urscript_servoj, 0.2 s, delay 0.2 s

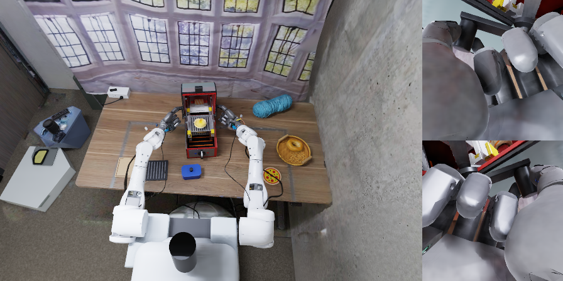R joints -29 -6 0 -79 56 -47 -13, 750 -86 226, 54 80 27, -38 -5 92, 15, tips -41 -152 233, -40 -176 234, -15 -137 142, 7 -135 145, 23 -142 130. L joints 39 15 5 -94 -72 34 35, 722 150 225, 71 -65 26, 38 4 -93, 15, tips -34 151 228, -34 177 229, -12 139 145, 10 140 147, 28 145 133. Camera -161 -49 1350, 52 0 -86, 4 -100 2
servoj([-0.5063, -0.1124, -0.0039, -1.3783, 0.9746, -0.8161, -0.2271]) # right
rq_move(214) # right
set_thumb([-0.041, -0.152, 0.233]) # right
set_index([-0.040, -0.176, 0.234]) # right
set_middle([-0.015, -0.137, 0.142]) # right
set_ring([0.007, -0.135, 0.145]) # right
set_little([0.023, -0.142, 0.130]) # right
servoj([0.6850, 0.2619, 0.0916, -1.6391, -1.2644, 0.5965, 0.6096]) # left
rq_move(214) # left
set_thumb([-0.034, 0.151, 0.228]) # left
set_index([-0.034, 0.177, 0.229]) # left
set_middle([-0.012, 0.139, 0.145]) # left
set_ring([0.010, 0.140, 0.147]) # left
set_little([0.028, 0.145, 0.133]) # left

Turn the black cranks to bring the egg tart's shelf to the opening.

servoj([-0.4932, -0.1130, -0.0127, -1.3493, 0.9656, -0.8067, -0.2180]) # right
rq_move(243) # right
servoj([0.6713, 0.2615, 0.0972, -1.6142, -1.2610, 0.5968, 0.6069]) # left
rq_move(255) # left
